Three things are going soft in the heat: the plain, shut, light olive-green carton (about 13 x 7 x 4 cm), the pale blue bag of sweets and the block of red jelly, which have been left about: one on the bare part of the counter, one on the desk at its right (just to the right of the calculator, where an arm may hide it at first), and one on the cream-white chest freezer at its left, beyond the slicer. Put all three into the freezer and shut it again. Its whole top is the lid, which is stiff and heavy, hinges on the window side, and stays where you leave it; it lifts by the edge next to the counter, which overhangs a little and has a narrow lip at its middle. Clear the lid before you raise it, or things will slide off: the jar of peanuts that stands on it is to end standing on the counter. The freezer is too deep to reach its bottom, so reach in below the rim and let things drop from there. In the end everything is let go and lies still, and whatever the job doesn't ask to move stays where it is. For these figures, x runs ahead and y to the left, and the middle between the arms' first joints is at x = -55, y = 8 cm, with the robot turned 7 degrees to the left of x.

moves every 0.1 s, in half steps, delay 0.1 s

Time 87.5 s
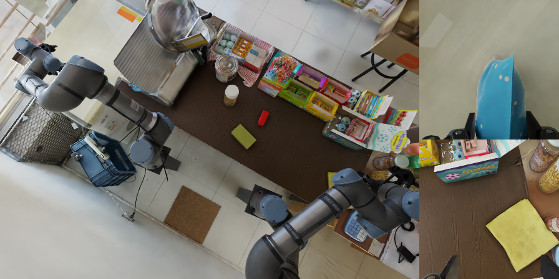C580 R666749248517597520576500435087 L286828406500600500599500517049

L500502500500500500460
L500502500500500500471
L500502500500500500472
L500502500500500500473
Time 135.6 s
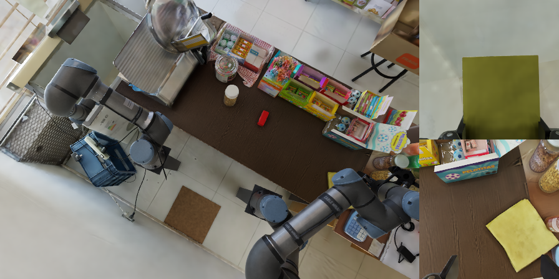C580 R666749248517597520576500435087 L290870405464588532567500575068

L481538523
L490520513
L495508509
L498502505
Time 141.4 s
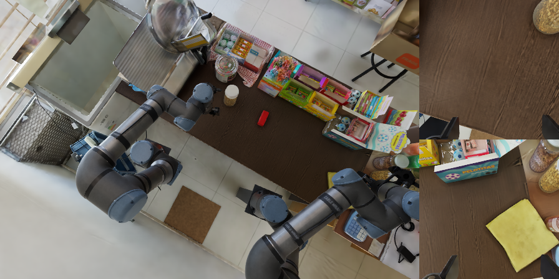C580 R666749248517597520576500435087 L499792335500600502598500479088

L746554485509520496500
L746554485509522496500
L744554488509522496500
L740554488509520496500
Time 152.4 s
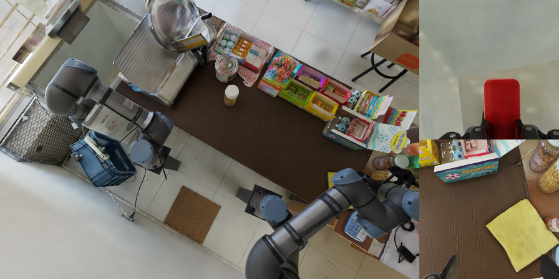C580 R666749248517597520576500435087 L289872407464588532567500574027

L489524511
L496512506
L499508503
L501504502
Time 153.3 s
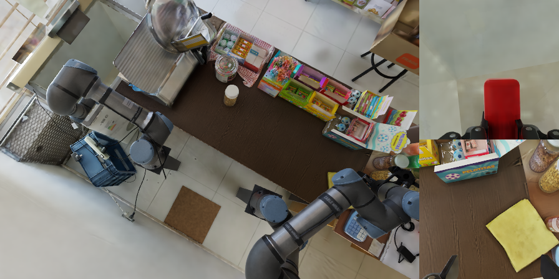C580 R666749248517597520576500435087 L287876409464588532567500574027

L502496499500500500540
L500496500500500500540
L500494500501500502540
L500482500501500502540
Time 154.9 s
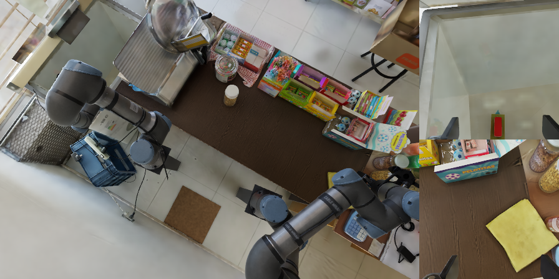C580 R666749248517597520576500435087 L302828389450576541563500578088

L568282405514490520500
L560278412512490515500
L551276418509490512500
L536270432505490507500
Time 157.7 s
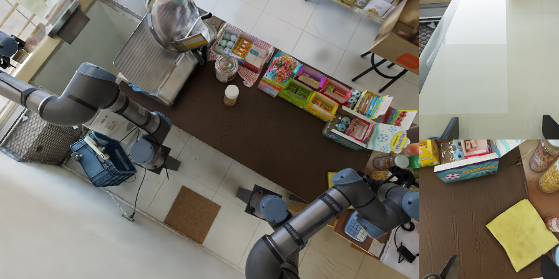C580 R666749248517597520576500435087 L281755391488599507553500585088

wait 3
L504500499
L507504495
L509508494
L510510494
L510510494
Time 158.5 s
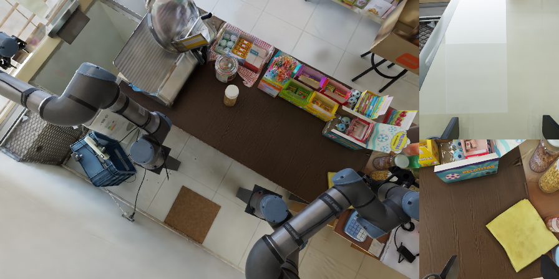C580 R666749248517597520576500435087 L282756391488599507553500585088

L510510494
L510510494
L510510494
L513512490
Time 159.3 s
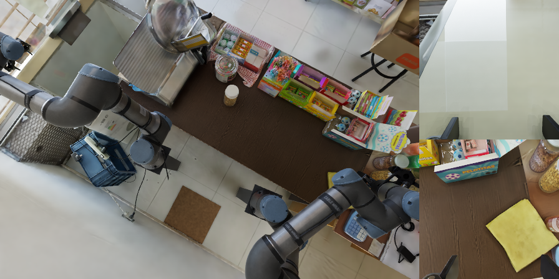C580 R666749248517597520576500435087 L284759390488599508553500585088

L537540475
L546552469
L553560466
L560572461
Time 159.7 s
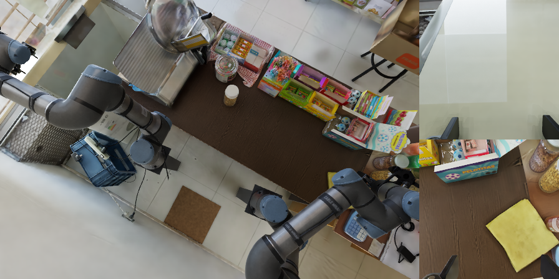C580 R666749248517597520576500435087 L288763387488599508553500585088

L565582457
L572598454
L577610450
L583624448
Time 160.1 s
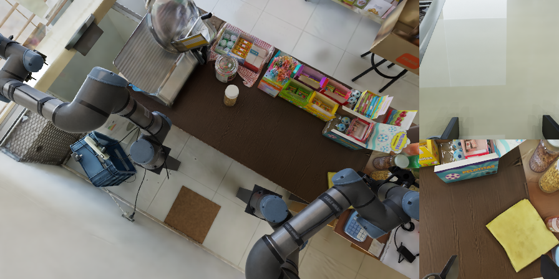C580 R666749248517597520576500435087 L296772383488599507553500585088

L585636447
L585646447
L583652448
L577658450
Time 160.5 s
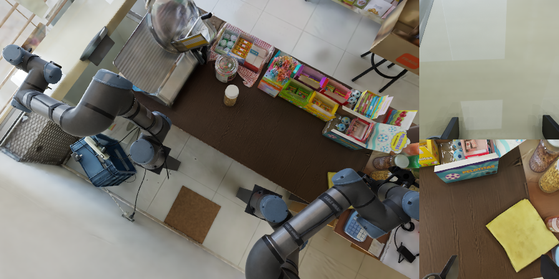C580 R666749248517597520576500435087 L305788377488599507553500585088

L572662454
L568664459
L562668461
L555672465
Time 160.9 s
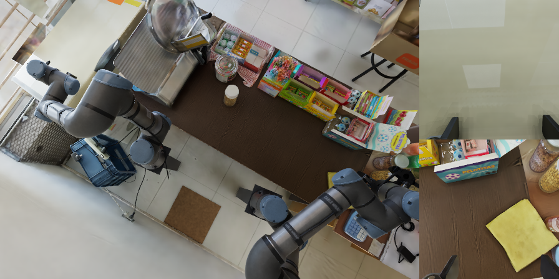C580 R666749248517597520576500435087 L314807371488599507553500585088

L550674468
L543664472
L536654477
L528632483
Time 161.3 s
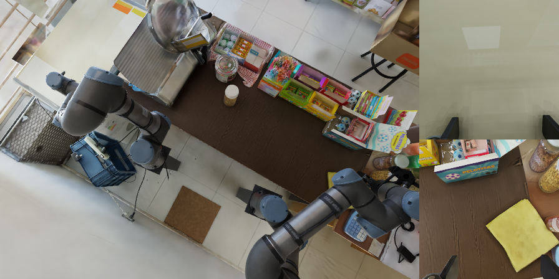C580 R666749248517597520576500435087 L319827368488599507553500585088

L523612487
L515582490
L512560493
L509540494
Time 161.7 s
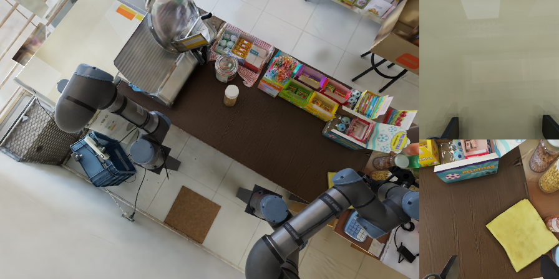C580 R666749248517597520576500435087 L322841366488599507553500585088

L505528496
L504518499
L504514499
L504508499
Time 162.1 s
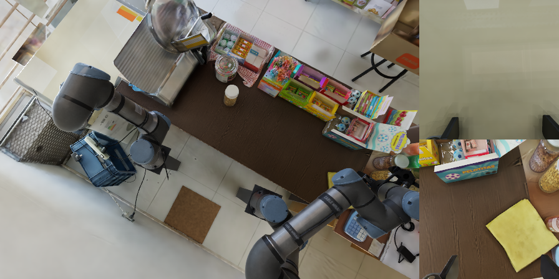C580 R666749248517597520576500435087 L322844366488599507553500585088

L504506499
L502504499
L502502499
hold
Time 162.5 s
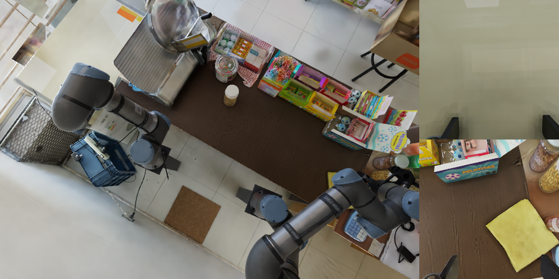C580 R666749248517597520576500435087 L323845366488599507553500585088

hold
L502484499
L502468499
L507424495
L512382491
L524350484
L534330478
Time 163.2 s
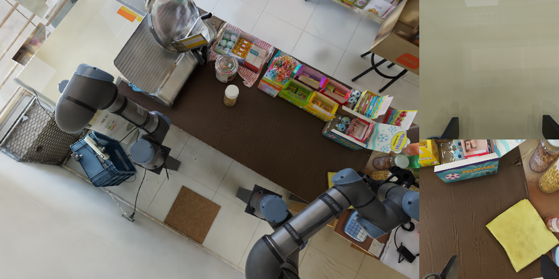C580 R666749248517597520576500435087 L324838365489599507553500585088

L536348477
L533374481
L525414486
L514446492
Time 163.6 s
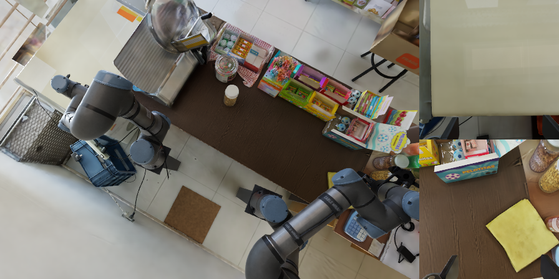C580 R666749248517597520576500435087 L328821363488599507553500585088

L507470495
L501484497
L498490501
L498492501
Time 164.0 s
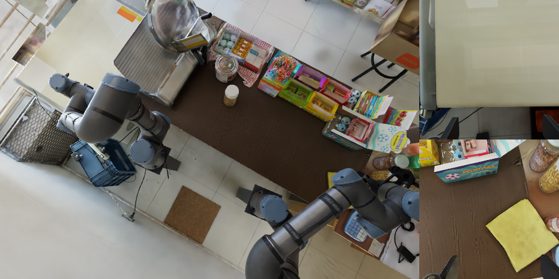C580 R666749248517597520576500435087 L330816362489599507553500585088

L496494501
L496496501
hold
hold
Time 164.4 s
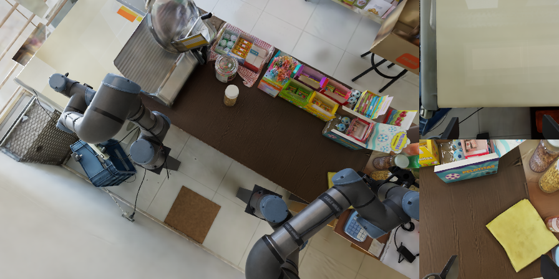C580 R666749248517597520576500435087 L329815362488599507553500585088

hold
hold
hold
hold
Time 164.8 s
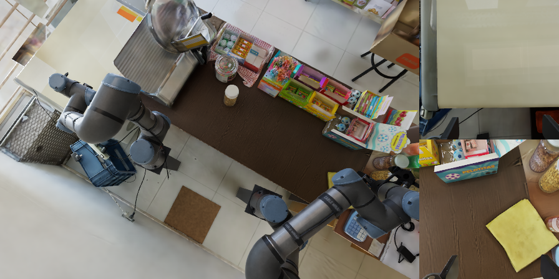C580 R666749248517597520576500435087 L329815362488599507553500585088

hold
hold
hold
hold
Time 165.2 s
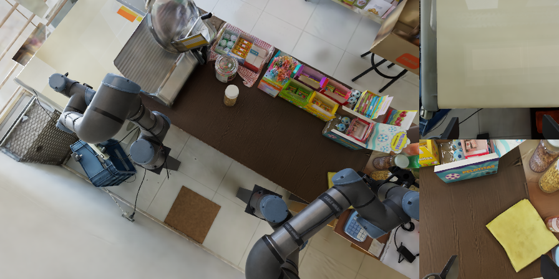C580 R666749248517597520576500435087 L329815362488599507553500585088

hold
hold
hold
hold
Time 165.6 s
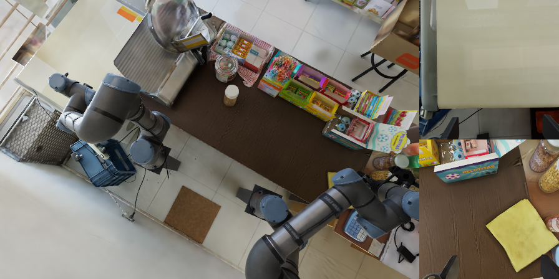C580 R666749248517597520576500435087 L329815362488599507553500585088

done
